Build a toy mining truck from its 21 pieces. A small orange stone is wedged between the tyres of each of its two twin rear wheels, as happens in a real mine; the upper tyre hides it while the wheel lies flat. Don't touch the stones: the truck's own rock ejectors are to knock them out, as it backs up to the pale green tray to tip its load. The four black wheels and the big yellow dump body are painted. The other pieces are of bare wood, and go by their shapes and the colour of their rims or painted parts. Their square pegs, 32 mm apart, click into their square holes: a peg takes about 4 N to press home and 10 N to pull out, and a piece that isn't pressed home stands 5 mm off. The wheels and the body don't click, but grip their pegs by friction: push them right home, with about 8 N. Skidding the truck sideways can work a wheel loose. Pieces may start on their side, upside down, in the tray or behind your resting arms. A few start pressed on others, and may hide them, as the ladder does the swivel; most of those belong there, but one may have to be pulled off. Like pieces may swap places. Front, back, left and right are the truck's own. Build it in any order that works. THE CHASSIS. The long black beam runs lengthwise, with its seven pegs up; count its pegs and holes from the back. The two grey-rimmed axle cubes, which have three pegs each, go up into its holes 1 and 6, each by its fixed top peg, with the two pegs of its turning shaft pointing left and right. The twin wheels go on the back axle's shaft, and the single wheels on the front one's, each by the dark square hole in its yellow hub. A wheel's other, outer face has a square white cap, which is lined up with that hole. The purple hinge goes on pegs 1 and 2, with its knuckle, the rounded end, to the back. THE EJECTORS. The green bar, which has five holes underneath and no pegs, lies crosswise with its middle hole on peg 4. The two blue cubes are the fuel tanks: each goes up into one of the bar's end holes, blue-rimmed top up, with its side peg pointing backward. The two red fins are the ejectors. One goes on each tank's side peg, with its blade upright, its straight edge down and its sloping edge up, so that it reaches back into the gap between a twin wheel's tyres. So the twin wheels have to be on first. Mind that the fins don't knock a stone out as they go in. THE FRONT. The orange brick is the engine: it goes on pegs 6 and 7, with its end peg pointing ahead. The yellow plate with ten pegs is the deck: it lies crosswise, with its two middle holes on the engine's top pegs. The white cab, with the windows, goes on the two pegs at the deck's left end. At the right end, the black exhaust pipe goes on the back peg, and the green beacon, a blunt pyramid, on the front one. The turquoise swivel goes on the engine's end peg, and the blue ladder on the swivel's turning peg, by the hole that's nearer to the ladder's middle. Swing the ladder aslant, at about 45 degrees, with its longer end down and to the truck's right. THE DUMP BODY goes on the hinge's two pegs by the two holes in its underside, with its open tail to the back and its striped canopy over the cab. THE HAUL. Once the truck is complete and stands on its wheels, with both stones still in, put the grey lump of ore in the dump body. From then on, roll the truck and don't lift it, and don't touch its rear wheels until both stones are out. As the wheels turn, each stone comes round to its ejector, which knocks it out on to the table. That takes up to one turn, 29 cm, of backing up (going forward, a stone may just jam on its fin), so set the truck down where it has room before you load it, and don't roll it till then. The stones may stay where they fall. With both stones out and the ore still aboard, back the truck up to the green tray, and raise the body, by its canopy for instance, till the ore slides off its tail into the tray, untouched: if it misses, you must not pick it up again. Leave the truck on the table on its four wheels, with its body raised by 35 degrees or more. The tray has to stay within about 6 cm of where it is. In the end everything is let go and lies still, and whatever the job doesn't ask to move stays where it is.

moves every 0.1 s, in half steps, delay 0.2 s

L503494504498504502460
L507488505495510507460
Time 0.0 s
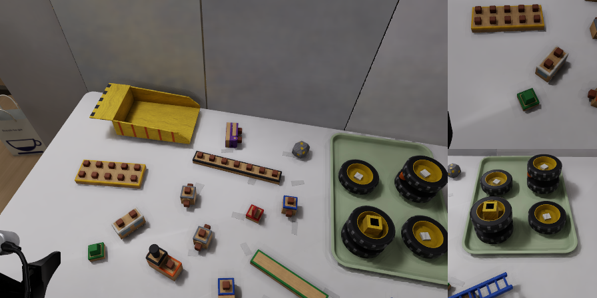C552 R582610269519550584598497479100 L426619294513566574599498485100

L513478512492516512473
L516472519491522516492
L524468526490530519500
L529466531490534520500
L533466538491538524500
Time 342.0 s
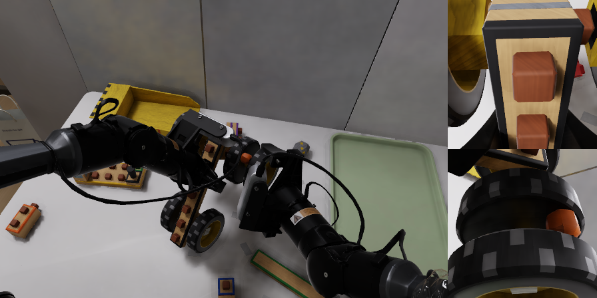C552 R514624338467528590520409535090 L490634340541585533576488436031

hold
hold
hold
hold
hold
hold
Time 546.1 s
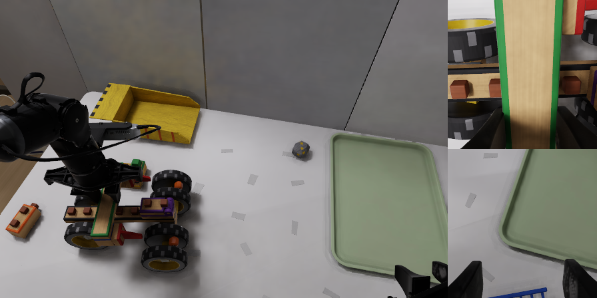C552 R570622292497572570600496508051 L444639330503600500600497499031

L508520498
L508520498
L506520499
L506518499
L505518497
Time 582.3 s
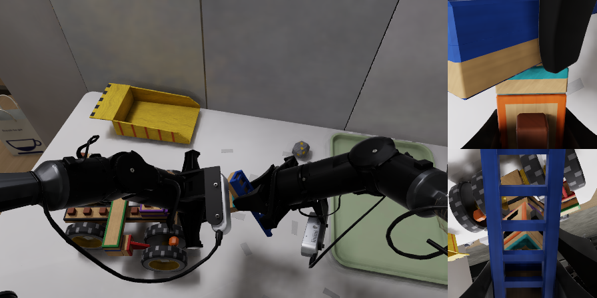C552 R506630323419558510467470410031 L498636326560576525505528404031

R501498504496504499490
R501498504
R501498504
hold
R501498504
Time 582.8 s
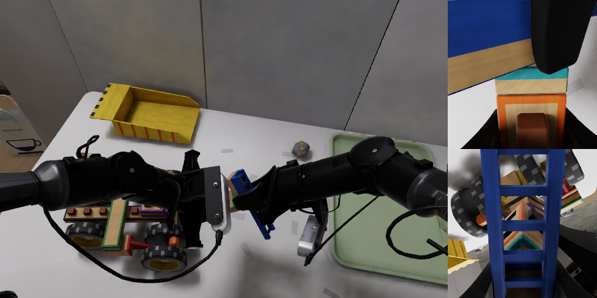C552 R506629323419558511462462416031 L498636326560576525505528404031

hold
hold
hold
hold
R500500500 L498502498
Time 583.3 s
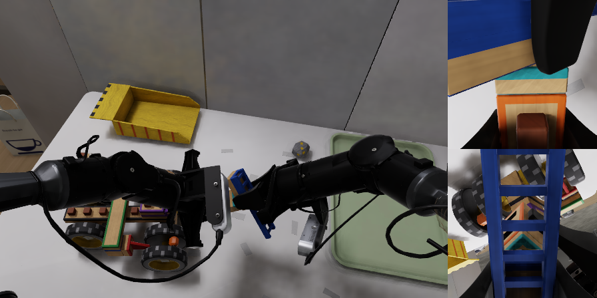C552 R506629323420559511462463415031 L498636326561575525505528404031

R500502500 L498504498
R500502500500500500521 L498504498
R500502500500500500521 L498504498
R500502500500500500517 L498504498
R499502496 L498504498
R499502494 L496506499
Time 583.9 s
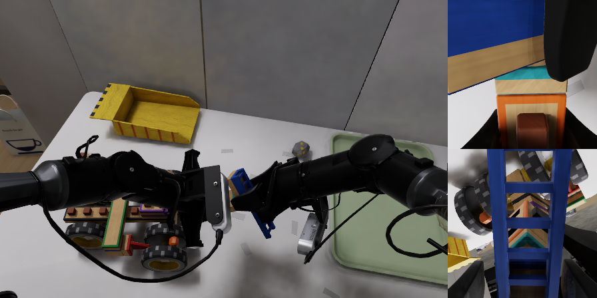C552 R506629324420559512461464415049 L498636326561575525505528404031

R499502494 L496506499
R499502496 L496506499
R499502496 L496506499
R499502494 L496506499
R499502496 L496506499
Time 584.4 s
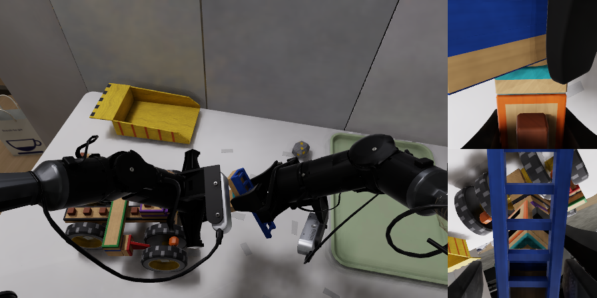C552 R506629324420559512461464415051 L498636326561575525506527404031

R499504496 L496506499
R499502496 L496506499
R499502496 L496506499
R499502494 L496506499
R499502494 L496504499
R499502496 L496504499
R499502496 L498504498
R499502496 L498506498
R499502496 L496506499
R499502494 L496504499
R511492496 L488512501
R524482497500500500500 L478518503
R547466490502498498500 L460512494495492495490
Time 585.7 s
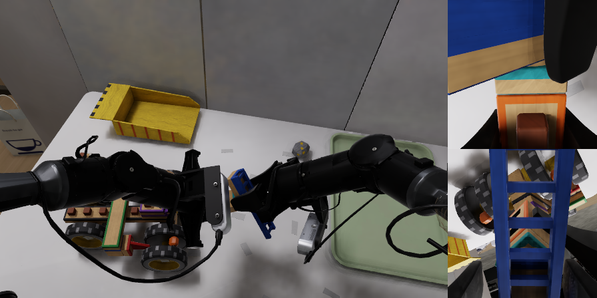C552 R506629324420559512461464415051 L498636325561575525505528404031

R564454482505496495500 L445502489490484492490
R560466475516490488500 L441488484483474487490
R549482469525482482500 L447478481477468487490
R540498467530476477500 L453474481472464483490
R537506464532474475500 L454474483470462484490
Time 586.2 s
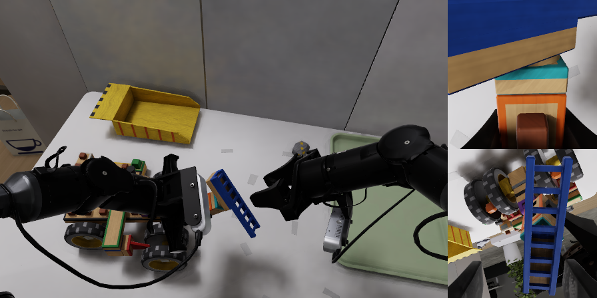C552 R515622322422561513462471412051 L489635324562573527515523404031

R538508465533474475500 L454480485470462486490
R538508467533476475500 L456482487471462488490
R539508473533476473500 L459484490471462488490
R542508475533476473500 L460486492471460488490
R542510475533476473500 L460490494471460490490
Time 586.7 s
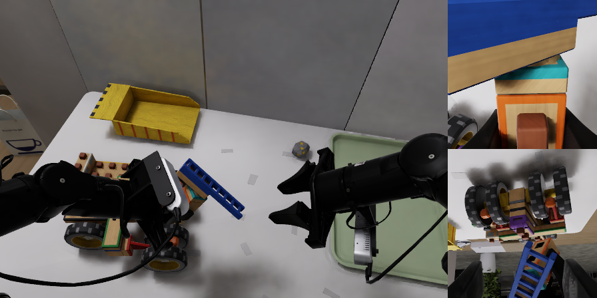C552 R521622315429569515477497403051 L481629320564571531542502409031

R542510475533476473500 L460492496469460490490
R542510477533476473500 L459496498470460492490
R542508477533474471500 L459498500470460492490
R542508477533474471500 L462500502472460492490
R543508479533474471500 L462500504472460494490
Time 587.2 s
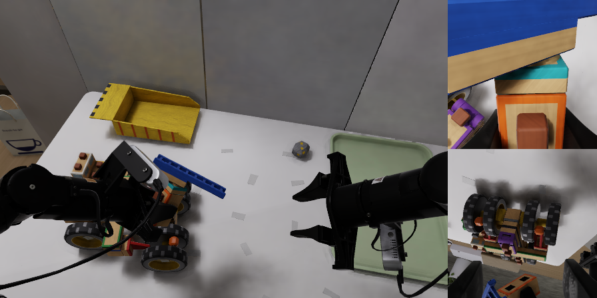C552 R529622310439576520497523403051 L474626318561572533564480425031

R541510479533474471500 L462502504472460494490
R543508481530474469500 L462504506472460496490
R543508481530474469500 L463502508472460496490
R541508481530472469500 L463502510472458496490
R541508481530472467500 L463504510474458495490
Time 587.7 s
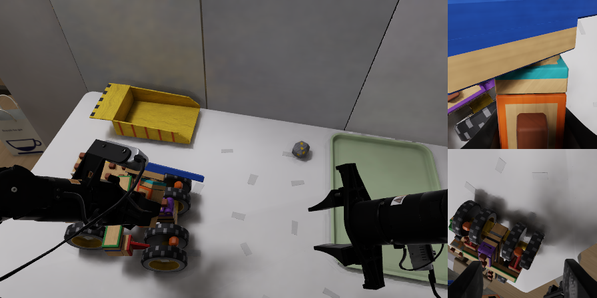C552 R536622306449582527520542411051 L467626318555576534579464451031

R543508483530472467500 L464504512475458497490
R543508483530472467500 L464506512475458497490
R541508483528472468500 L464506512475458499490
R542506485527474466500 L462510512475458499490
R542506485527474466500 L462510512473458499490
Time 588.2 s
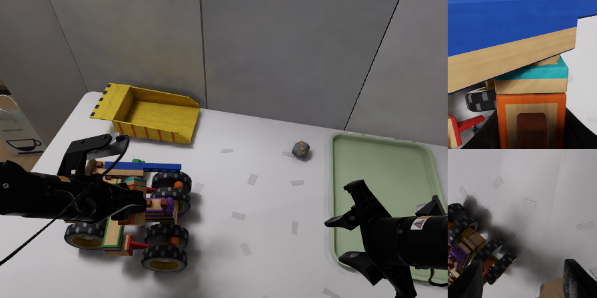C552 R544623302459584534546552428051 L460627318548581534588455484031

R542506485527472466500 L462512512473458499490
R540506485527472466500 L462514512474458501490
R538506486527472464500 L460516513474458501490
R540504487527472464500 L460518513474458503490
R541504489525472462500 L460518513474456503490
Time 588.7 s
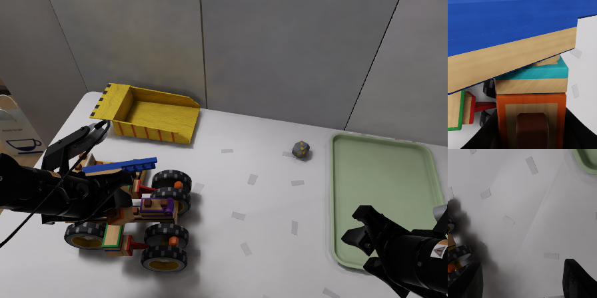C552 R550623299468585542567551447051 L455627319541585533587453514031

R538504488525472462500 L460518513474456503490
R539504490525474462500 L460518513474456503490
R539504490524474460500 L458518513475456505490
R537502490524474460500 L457516511477456505490
R537502490522474461500 L457516511477456507490
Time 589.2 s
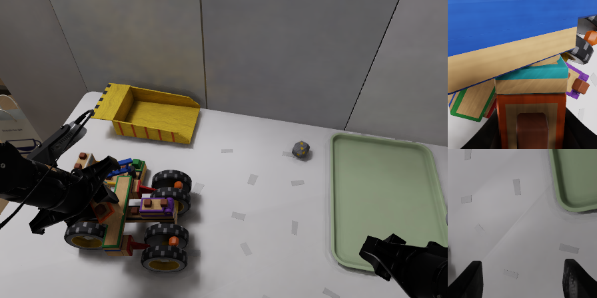C552 R557623296479583552586540470051 L448629320532591528578459546031

R535502491522474461500 L457516511477456507490
R533502491520474461500 L455516511477456507490
R529502492519476463500 L453516512477454507490
R527502494517478466500 L453516512477454509490
R524502497514482470500 L453516512477454509490
